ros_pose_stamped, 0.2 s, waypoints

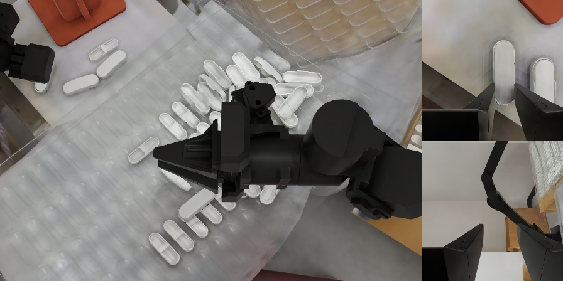R 172 13 311, 19 98 -1, 0 -1 -100, 33. L 489 277 29, 23 -10 -97, -38 -92 1, 17. Camera 7 -19 829, 32 -4 -95, -17 -99 -2
right_pose: {position: {x: 0.1720, y: 0.0128, z: 0.3108}, orientation: {x: -0.707, y: 0.069, z: -0.069, w: 0.701}}
right_gripper: {position: 0.0330}
left_pose: {position: {x: 0.4890, y: 0.2768, z: 0.0290}, orientation: {x: 0.973, y: -0.194, z: 0.125, w: 0.028}}
left_gripper: {position: 0.0165}

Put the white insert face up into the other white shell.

right_pose: {position: {x: 0.1728, y: 0.0130, z: 0.3100}, orientation: {x: -0.708, y: 0.074, z: -0.070, w: 0.699}}
right_gripper: {position: 0.0340}
left_pose: {position: {x: 0.4898, y: 0.2775, z: 0.0291}, orientation: {x: 0.973, y: -0.191, z: 0.125, w: 0.027}}
left_gripper: {position: 0.0357}
